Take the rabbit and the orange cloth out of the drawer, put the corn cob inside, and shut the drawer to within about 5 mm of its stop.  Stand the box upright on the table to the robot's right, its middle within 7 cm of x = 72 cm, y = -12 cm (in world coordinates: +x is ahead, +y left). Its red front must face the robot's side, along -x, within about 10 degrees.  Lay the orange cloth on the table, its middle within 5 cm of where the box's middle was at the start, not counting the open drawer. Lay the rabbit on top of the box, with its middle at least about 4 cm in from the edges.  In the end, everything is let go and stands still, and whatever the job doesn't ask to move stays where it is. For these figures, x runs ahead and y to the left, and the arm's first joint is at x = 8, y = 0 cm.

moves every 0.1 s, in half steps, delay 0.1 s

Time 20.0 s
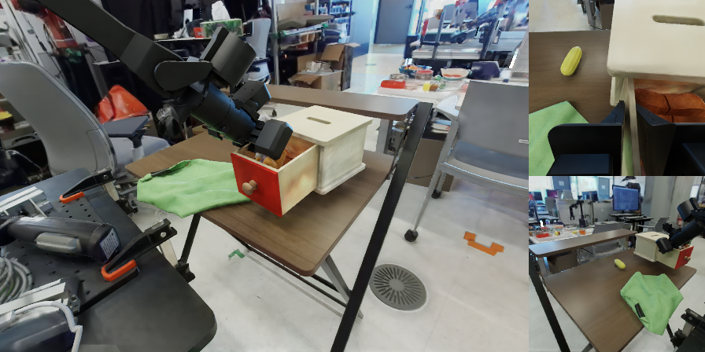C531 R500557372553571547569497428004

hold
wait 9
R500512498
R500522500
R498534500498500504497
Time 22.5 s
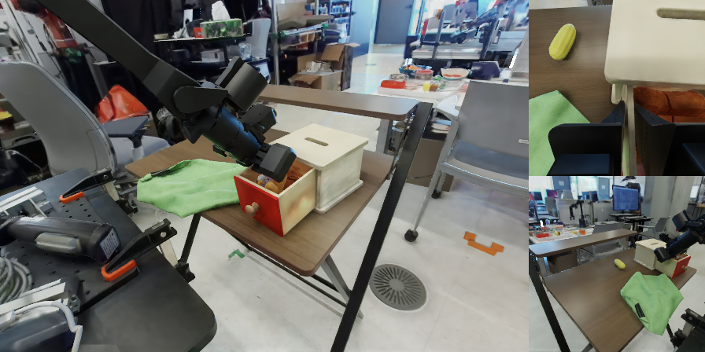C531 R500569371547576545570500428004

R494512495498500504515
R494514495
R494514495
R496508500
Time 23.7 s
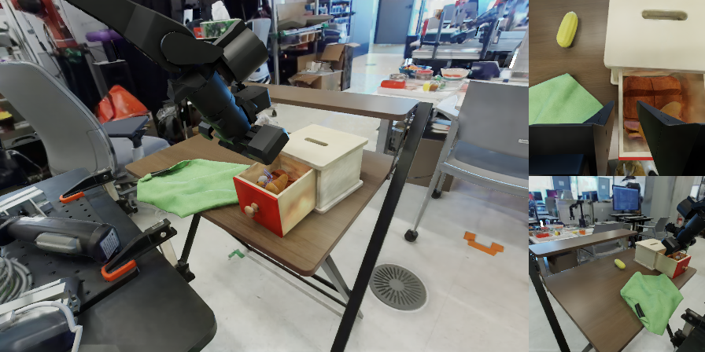C531 R494555361532589533570501428036

R510452439476496522524
R506466450480498518511
R504482474489498511508
R501494492
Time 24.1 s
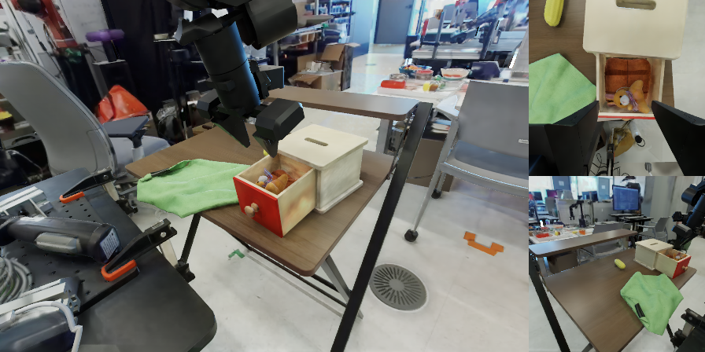C531 R496547351519596521571501430061

hold
hold
hold
hold
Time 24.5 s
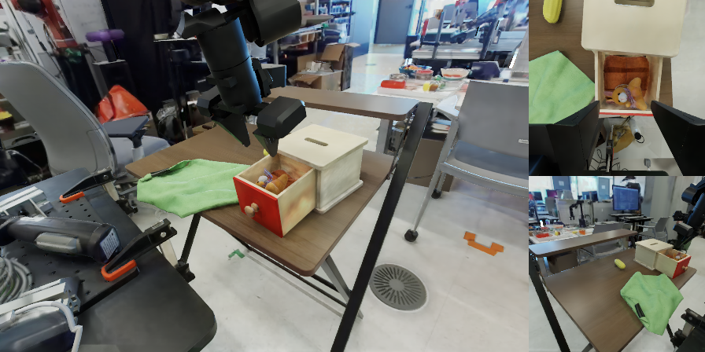C531 R496548351519596521572501430060

R502512500498496502500
R504522496494490503500
R502524496493490505500
R504524496493492505500
R504528496494492503500
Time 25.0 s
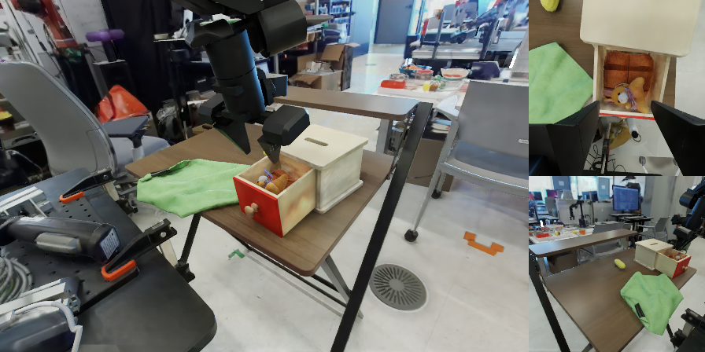C531 R496552351515597518576501435060

R504530498494492503500
R504530496494492503500
R504530496496492504500
R504528498496490504500
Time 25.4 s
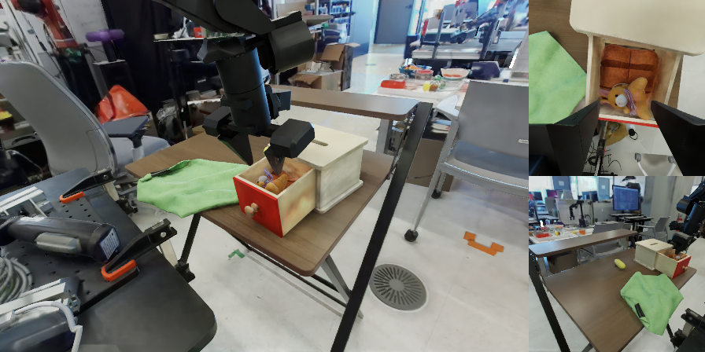C531 R497558350511598515579500439060

R502520500496494504500
R504518502
R504522502
R504528504
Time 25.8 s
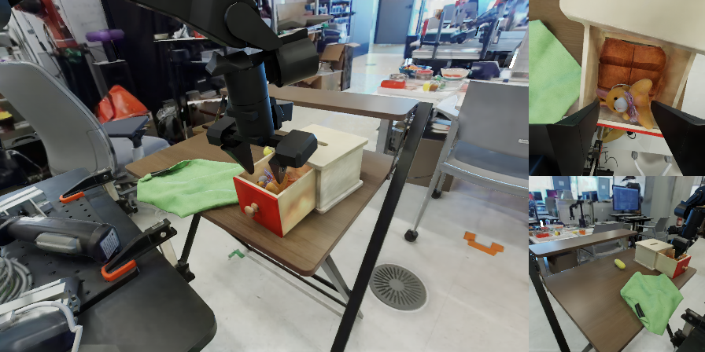C531 R497562350509599514581501441060

R504530502
R502520504
R502512502
R502506500
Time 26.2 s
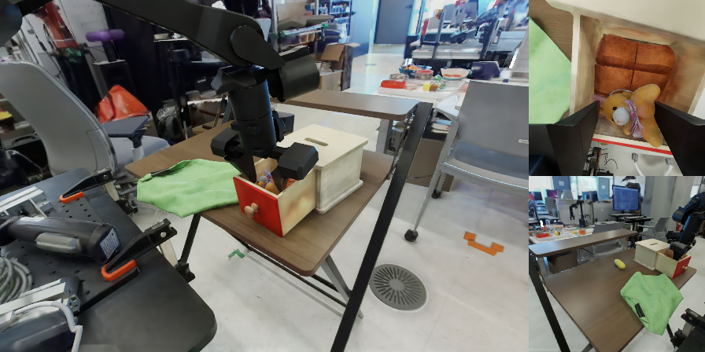C531 R498567351509599514581501441060

R502504498500498500476
R500500500500498500476
R500500500500500500489
R498500500500500500495
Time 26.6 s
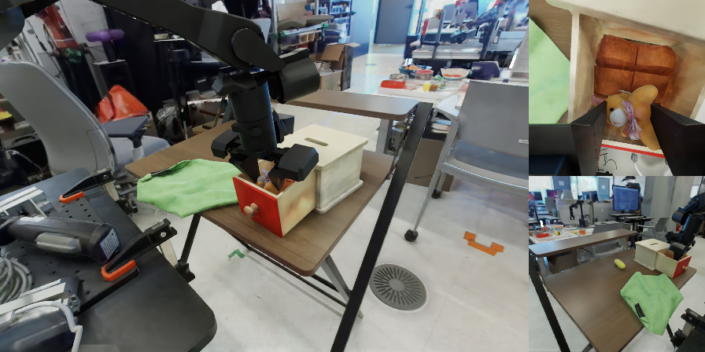C531 R498568351509599514581501442041

R500500498500500500495
R498500500500500500495
R502480502500500498505
R500464500
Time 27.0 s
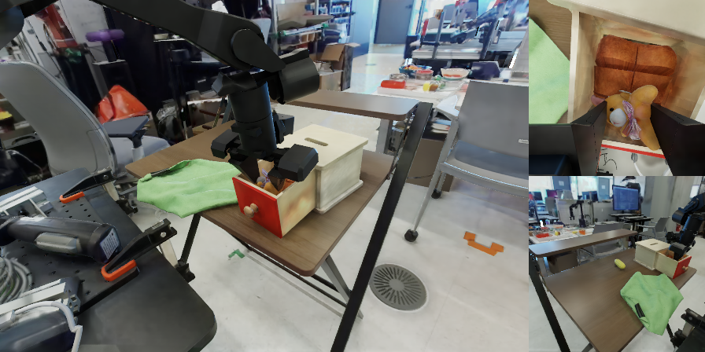C531 R498567351509599514581501442041

R502444502
R504434504502500496500
R513422509505502490500
R515420511505500490500
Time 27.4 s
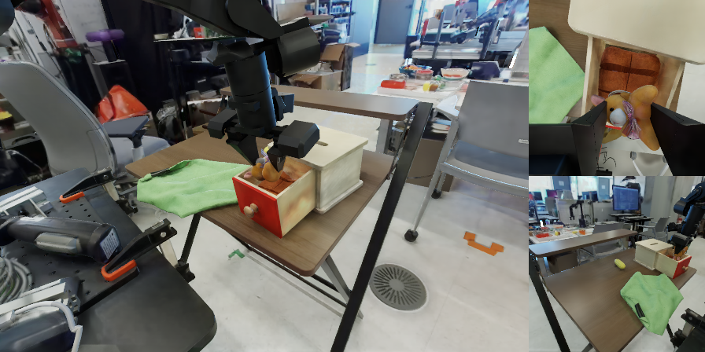C531 R499556352511598515581500442041

R513428511505500490500
R511442509503500490500
R505472507
R502490504
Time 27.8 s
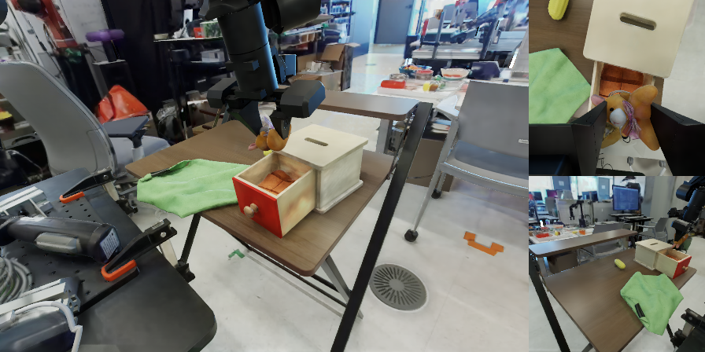C531 R502544354517597518581496442041

hold
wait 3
R508502505502500498500
R526508518511504493500
R549512535519506486500
